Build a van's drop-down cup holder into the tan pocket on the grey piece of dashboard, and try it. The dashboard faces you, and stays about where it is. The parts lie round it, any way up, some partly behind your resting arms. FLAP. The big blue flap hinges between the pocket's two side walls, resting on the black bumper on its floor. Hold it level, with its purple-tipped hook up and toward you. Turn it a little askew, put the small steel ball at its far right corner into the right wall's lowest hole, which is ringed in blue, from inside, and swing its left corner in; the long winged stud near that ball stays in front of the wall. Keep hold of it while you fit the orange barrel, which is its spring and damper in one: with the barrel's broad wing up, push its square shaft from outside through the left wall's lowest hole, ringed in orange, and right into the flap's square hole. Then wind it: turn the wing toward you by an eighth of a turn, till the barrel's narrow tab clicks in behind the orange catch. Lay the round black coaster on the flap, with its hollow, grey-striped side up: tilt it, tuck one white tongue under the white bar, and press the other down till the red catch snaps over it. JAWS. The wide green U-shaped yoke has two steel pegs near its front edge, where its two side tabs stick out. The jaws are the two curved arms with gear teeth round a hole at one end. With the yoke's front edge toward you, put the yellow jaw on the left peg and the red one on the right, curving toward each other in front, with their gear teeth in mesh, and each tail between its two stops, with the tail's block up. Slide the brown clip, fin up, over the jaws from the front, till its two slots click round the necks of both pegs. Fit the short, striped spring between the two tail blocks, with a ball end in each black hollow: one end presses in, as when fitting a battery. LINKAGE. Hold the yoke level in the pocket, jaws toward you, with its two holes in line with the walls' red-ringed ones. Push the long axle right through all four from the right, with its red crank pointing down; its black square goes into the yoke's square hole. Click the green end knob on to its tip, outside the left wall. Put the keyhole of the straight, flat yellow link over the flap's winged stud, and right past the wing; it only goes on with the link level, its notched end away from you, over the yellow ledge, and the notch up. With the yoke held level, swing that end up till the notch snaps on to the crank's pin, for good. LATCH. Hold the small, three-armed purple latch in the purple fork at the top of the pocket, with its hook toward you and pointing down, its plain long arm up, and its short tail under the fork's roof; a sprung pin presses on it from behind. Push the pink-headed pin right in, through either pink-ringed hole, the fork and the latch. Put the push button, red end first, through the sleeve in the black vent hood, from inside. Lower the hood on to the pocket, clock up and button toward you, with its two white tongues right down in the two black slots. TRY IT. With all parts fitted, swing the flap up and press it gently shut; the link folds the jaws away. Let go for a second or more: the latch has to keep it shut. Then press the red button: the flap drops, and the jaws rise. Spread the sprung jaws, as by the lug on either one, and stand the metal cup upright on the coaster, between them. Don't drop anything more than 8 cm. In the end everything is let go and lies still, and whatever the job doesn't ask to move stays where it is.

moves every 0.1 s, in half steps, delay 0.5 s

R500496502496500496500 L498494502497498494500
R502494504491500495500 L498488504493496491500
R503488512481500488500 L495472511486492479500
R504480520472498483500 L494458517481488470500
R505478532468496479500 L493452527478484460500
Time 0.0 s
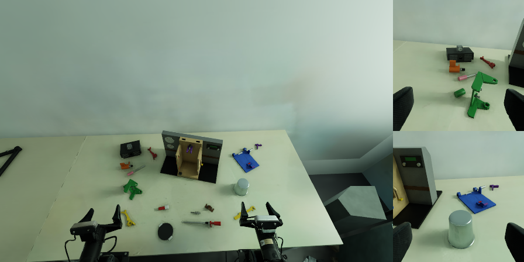C549 R562688313498522598600504501100 L407687308489523597599497512100

R506480540466496479500 L493454533477482456500
R509486547466494481500 L492460541477480456500
R510490553466492481500 L493464547475480456500
R512494561468488485500 L491470553476478458500
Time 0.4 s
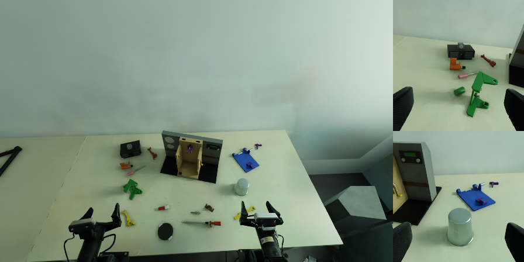C549 R562687314499531595600500502100 L406684309487530594598491516100

R511498565469486489500 L490476557476476460500
R512504573471482491500 L488482564476476462500
R514510579473482493500 L489488569474476462500
R518520581475482495460 L489496571474476464500
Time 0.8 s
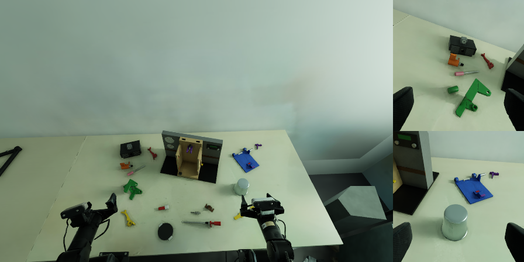C549 R563684321500547588600492505100 L405677314487544589593474526100

R520524580478482498460 L489502571476474462500
R514520557486486499460 L491504551483480472500
R516524555488486501466 L491508549483480474460
R520530560488486501479 L492514555481478474460
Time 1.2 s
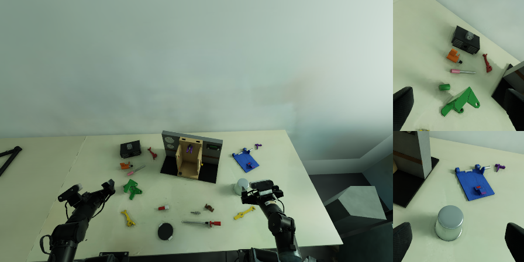C549 R565684333496563577598486516100 L402673326487560579580459544100

R520528556488488501493 L491512551485480475464
R522534558490488501500 L491518551485480475483
R524540560490488503500 L490524555483478476494
R524540556490486503500 L491524553484480478500
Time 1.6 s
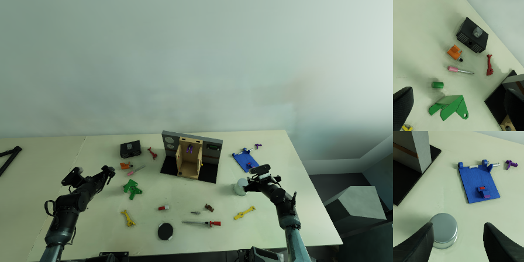C549 R568688345491571569596488526039 L400674336489572568566454559084

R526546556492486505500 L491528551483478476500
R528550555493488507500 L489534551483478476500
R530552555495488507500 L489534553483478476500
R529556551497488506500 L489540551482478478500
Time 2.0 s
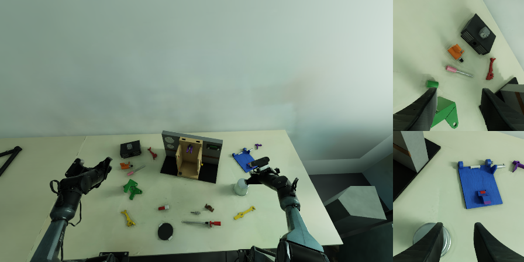C549 R572694355486576564594490533032 L399677346491579560554453570048

R531558549499488506500 L491542549482478478500
R531562549499488508500 L491546549482476478500
R522542534499490506500 L495532533488482483500
R521544530501492506500 L493538533486482483500
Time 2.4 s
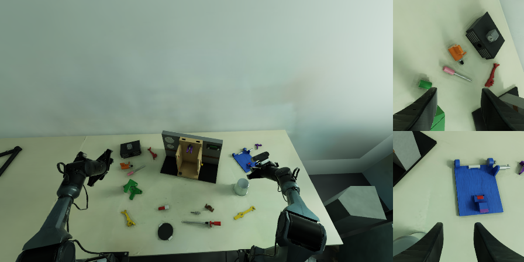C549 R576701363481578560592493538032 L397682354494585552541454579048

R523550530501492506500 L492550539484478482500
R523552530501492506500 L492552541482478480500
R516536520501494506500 L492562539482476480500
R507516509501496506500 L492566537480474480500
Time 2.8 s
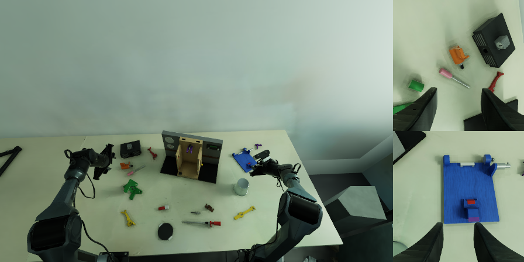C549 R582713372475578557590497544032 L395690363498591542525460588048

R502504504 L492564535482476480500
R500502502 L493562529482478482500
L496554523484480484500
L498546518487482487500
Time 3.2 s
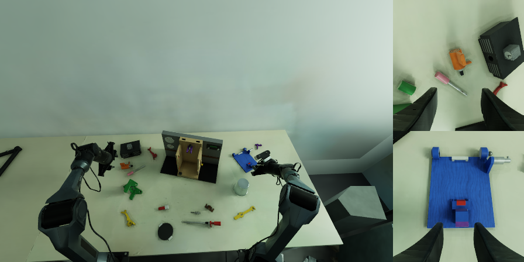C549 R586720376472578556589498546032 L393698369501594535514465593048

L499538514489484489500
L499530510491488489500
L499524508493490491500
L500514502495492492500
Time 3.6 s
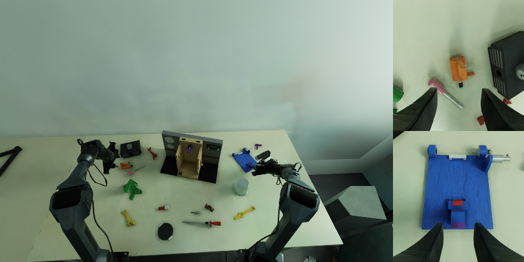C549 R586721377471577556588499547032 L392709375506596526500474597048

L500510502495494494500
L502510502495494494500
L500514504495494494500
L500516502493492493500
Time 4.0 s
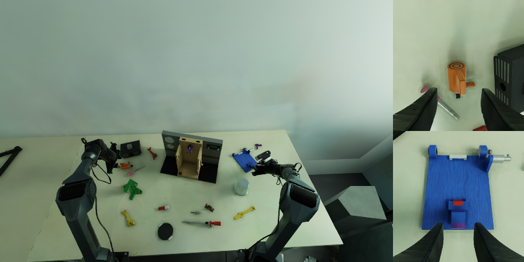C549 R586722377470577556588500548032 L391717378509597521491480598048

L500516502493492493500
L502508500495494494500
L502502500498496496500
hold
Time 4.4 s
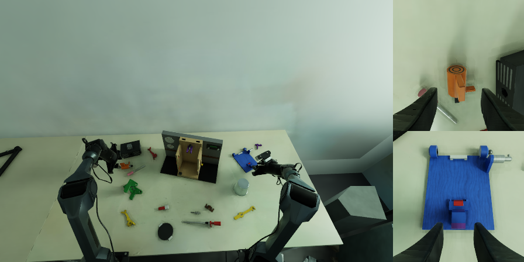C549 R586722377469577556588500548032 L391719378509598519489482598048

hold
hold
hold
hold
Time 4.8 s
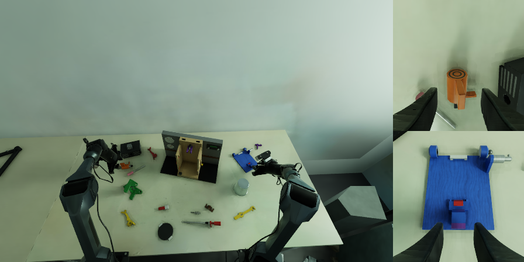C549 R586722377469577556588500548032 L390721379510598517486484598048

hold
hold
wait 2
R495514507 L500500500500506502500
R490530515502498500500 L502498500500512504500
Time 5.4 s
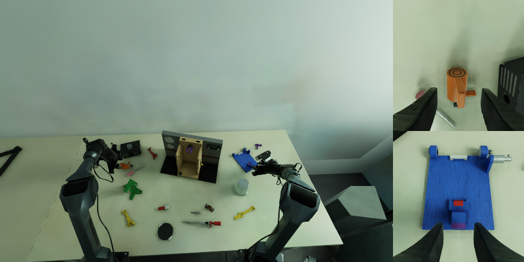C549 R586722377469577556588500548032 L391721379511598517485485598048

R486542522 L504496500503526508500
R485546526 L504494500503538512500
R485536526 L504490500504548516500
R486526524 L506488499504552518500
R492514517 L506486501504554520500
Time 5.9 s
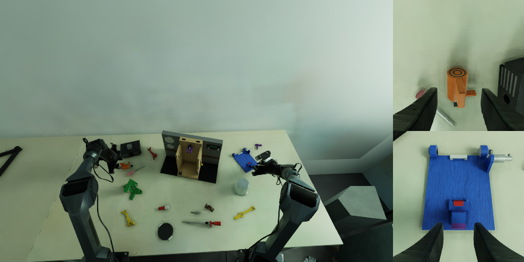C549 R586723378469577556588501548032 L391721379512598517486485598048

R495506511 L506482501504554520500
R497502506 L506480501504556520500
R496502504 L506478501504556520500
R496502502 L506478501504556518500
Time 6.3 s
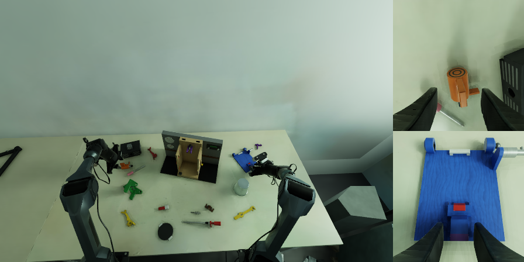C549 R584730381468576556588501548032 L391720378510598516507483598048

L506478503504554518500
R498502500500500498468 L506478503504554518500
R500502500500500498468 L506478503504554520500
R500500500500500500483 L506478503504554520500
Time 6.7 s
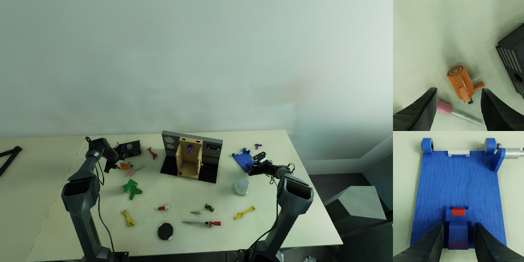C549 R584731382468576557588501548032 L392720378507599515532484594048

R500500498500500500483 L504478504504554520500
R500482498500500500483 L504480502502556520500
R500462498 L506478501502556518500
R500440498 L506478501502554518500
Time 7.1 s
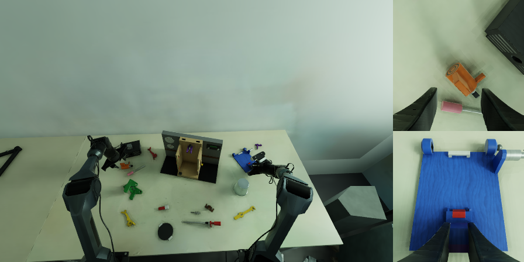C549 R583731383469576557588500548018 L393718378504599514560487579048

R498424500 L506478503502552518500
R496432502 L504482504501538514500
R496452502 L504484504501538514500
R496470500 L504482504502544516500
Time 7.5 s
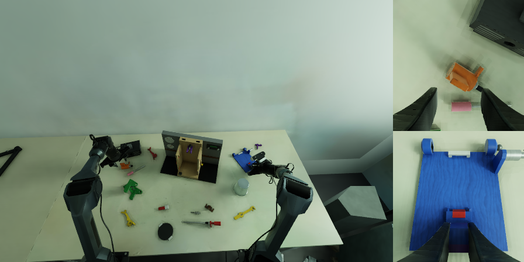C549 R583731382469577556588500548018 L393716379500599514578491561048

R496478500 L504482504502550518500
R498478502 L506484503500554518500
R496478502 L506488501500554518500
R498478502 L506492501498554518500
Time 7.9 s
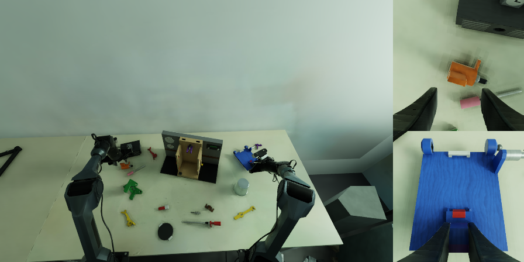C549 R584723382470577556588500547018 L394715378497599513592498540048

R498482504 L506494501498552518500
R500488502 L506498503498552518500
R500496500 L506500501498554518500
L506502503498554518500
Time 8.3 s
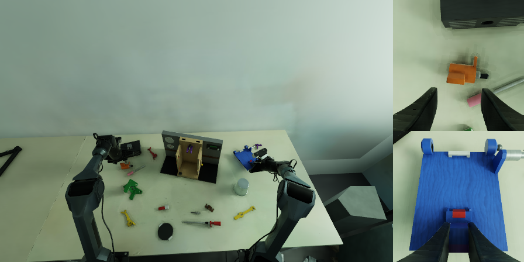C549 R583723382470577556588500548018 L395714379494599514598504517048

L506502503498554518500
L507502505498554518500
L507502505496554519500
L507502505496554519500
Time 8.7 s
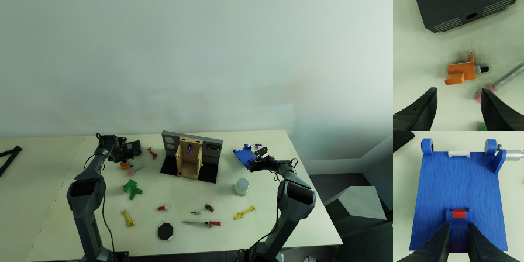C549 R583720382469576557588500548018 L396714378490599513598512487048

L506504503496554519500
L506506503494554519500
L506506503494554517500
L507506505494554517500
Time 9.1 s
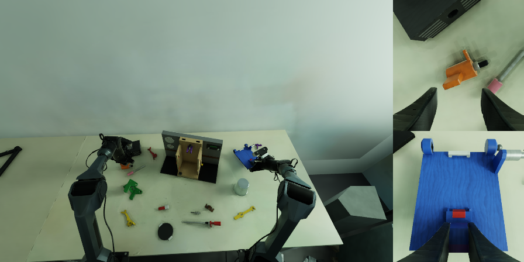C549 R583720382469576557588500548018 L396716378486598513590518460048

L506508503494554517500
L508510503492554517500
L508512503492554519500
L508510503492554519500
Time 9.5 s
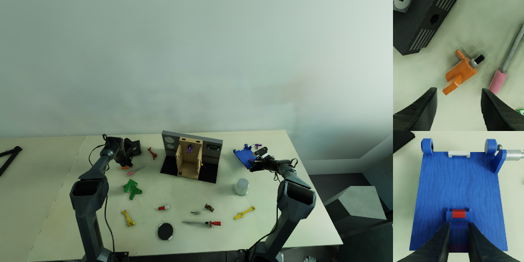C549 R583720382469576557588500548018 L397717378483598514576522439048

L508512503492554517500
L506512503490554517500
L506512503490554517500
L508512501490552517500
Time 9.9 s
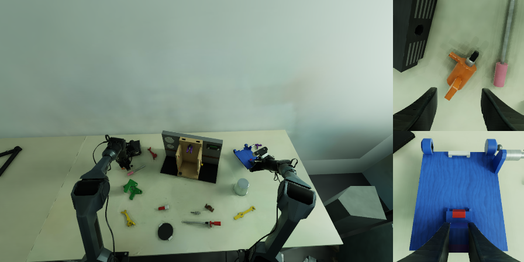C549 R583720382469576557588500548018 L398718379479597514552524418048

L508512501493540513500
L506510501495528511500
L504506502499518506500
L504504502498512504500
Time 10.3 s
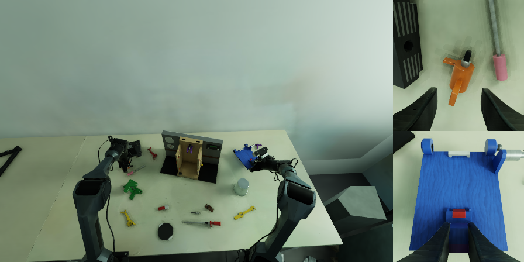C549 R583720382469576557588500548018 L398719379476596515530522407048

L504504502498508504500
L504502502500506504500
L504502502500506504500
hold
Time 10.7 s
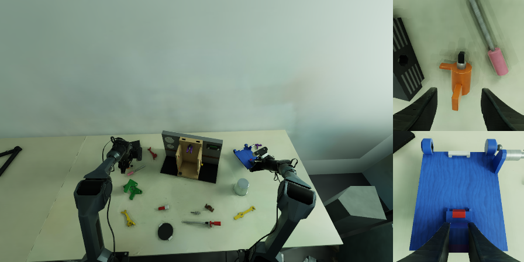C549 R583720382469576557588500548018 L399720379474595516511519403048

hold
hold
hold
hold
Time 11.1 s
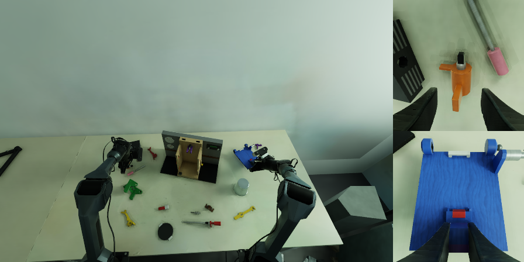C549 R583720382469576557588500548018 L399720379474595516509519402048

hold
L500498500502494498500
L498496500504488496500
L498494498505476491500
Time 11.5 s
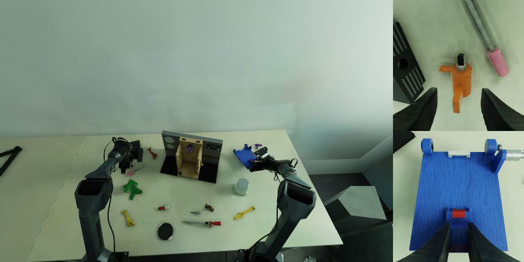C549 R583720382469576557588500548018 L399721379473595517507519402048

L496492498509462487500
L494488499510452485500
L492484501512448483500
L492482501512446481500
L492482499510446481500
L492482499510444481500
L492482499510444481500
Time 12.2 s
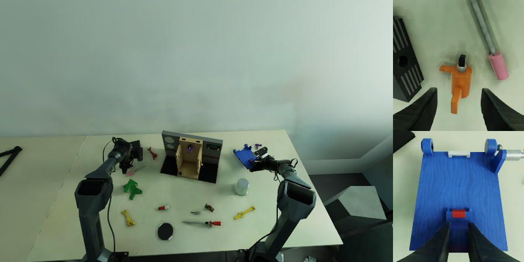C549 R583720382469576557588500548018 L400721379474595517520522405048

L492482499510446481500
L494482499510446483500
L494480499510446483494
L494478499510446483494
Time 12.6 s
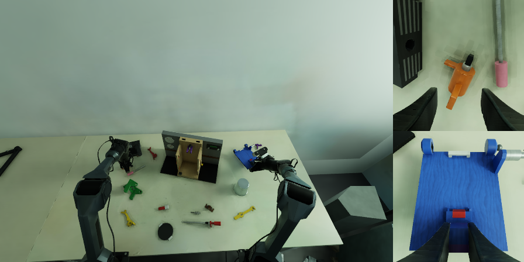C549 R583720382469576557588500548018 L398719379478596516547525415048

L492478501510446481500
L492478501510446481500
L492478501510446481500
L494478501510446481500
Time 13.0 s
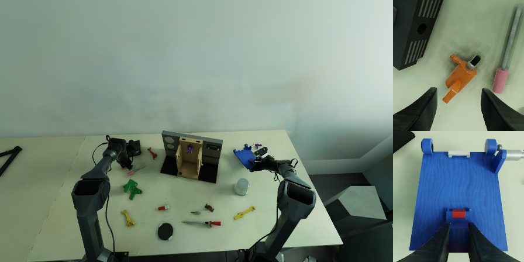C549 R583720382469576557588500548018 L398718379481597515567524430047

L494476501508446481500
L494476501508446481500
L494478501508446481500
L494480501508446481500
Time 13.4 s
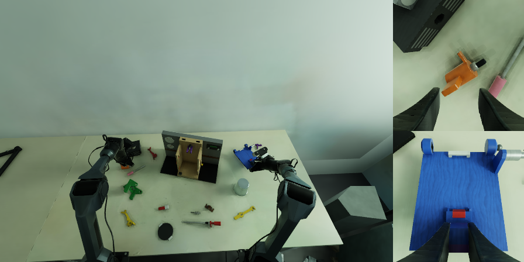C549 R583720382469576557588500548018 L397717379485598514587520455043

L494482501508446481500
L494482503506446481500
L494484503506446481500
L494486503506446481500
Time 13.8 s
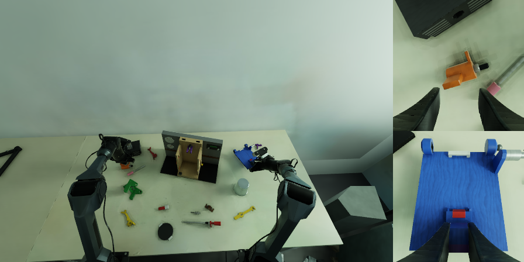C549 R583720382469576557588500548018 L396715378489598514597514481043

L494492501504448481500
L494494501504448481500
L494496501504446481500
L494500503502446482500
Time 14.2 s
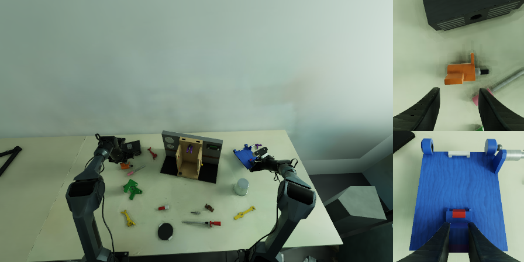C549 R583720382469576557588500548018 L395714378493599514599506509043

L494502503502446480500
L494504503502446480500
L494506503500446480500
L494508503500446480500
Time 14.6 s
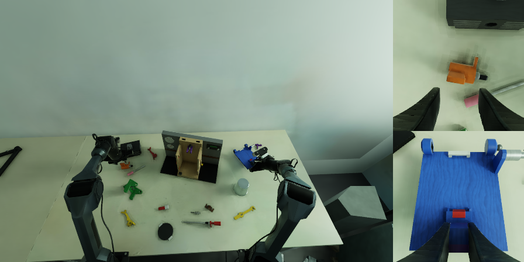C549 R583720382469576557588500548018 L394714378496599515595499532043

L494508503500446482500
L492508503500446482500
L492508505500446482500
L494510503500446480500
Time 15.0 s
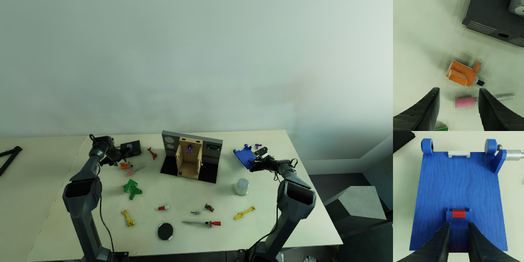C549 R583720382469576557588500548018 L394715378501599515580490560043

L494512503498446480500
L494512503498446480500
L494512501498448480500
L492510503498446480500
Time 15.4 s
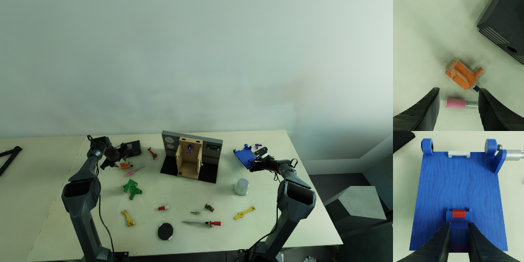C549 R583720382469576557588500548018 L393716378504599515559485579043

L494512503498446480500
L494512501496446480500
L494512501496448480500
L494510501496450480500
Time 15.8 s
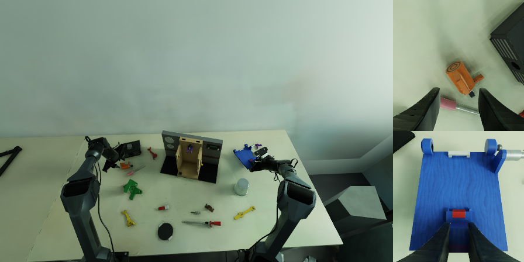C549 R583720382469576557588500548018 L392718378509598516534482592043

L494508501497462486500
L496506502497474490500
L498504502499486494500
L498502502499490494500
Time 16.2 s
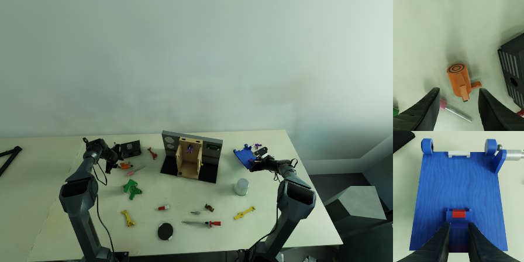C549 R583720382469576557588500548018 L392720378513598517506482598043

L498502502502494496500
L496502500500494496500
hold
hold
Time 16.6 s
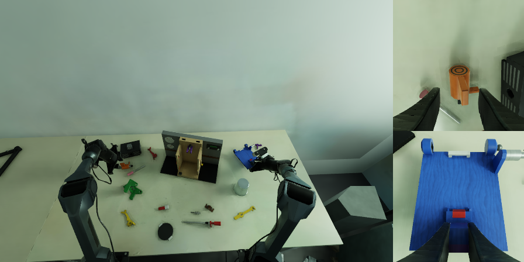C549 R583720382469576557588500548018 L391721378514597517491484598043

hold
hold
hold
L504514504
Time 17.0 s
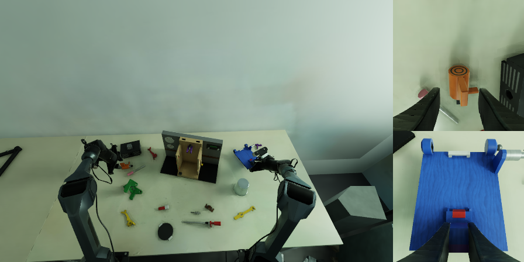C549 R583720382469576557588500548018 L391721378515597518488484598043

L507530507502500502500
L511546511
L511556511
L515552510
L515542509
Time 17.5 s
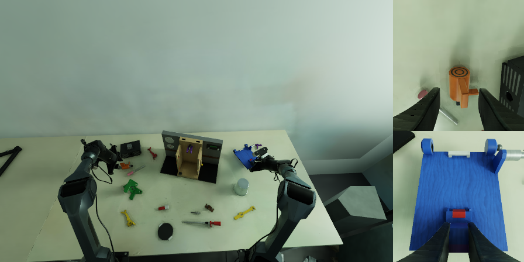C549 R583720382469576557588500548018 L391721378516597518487484598043

L513524505
L510514503
L508506501
L508504501
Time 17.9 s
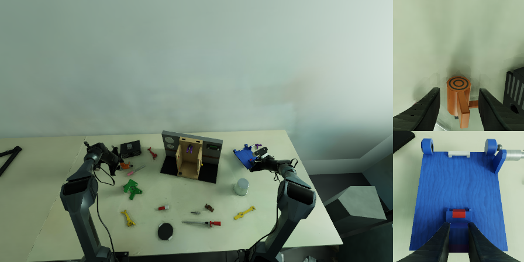C549 R583720382469576557588500548018 L391728379515597519486483598043

L508504499
L508504499
L506504499500502502460
L504502500500502502460
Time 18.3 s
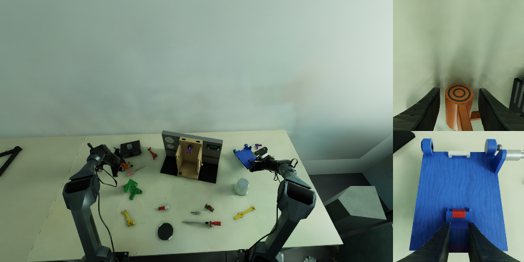C549 R583720382469576557588500548018 L392732380515597519485483598043

L502500500500502502473
L500500500500502502473
L500500498500502500473
hold
hold
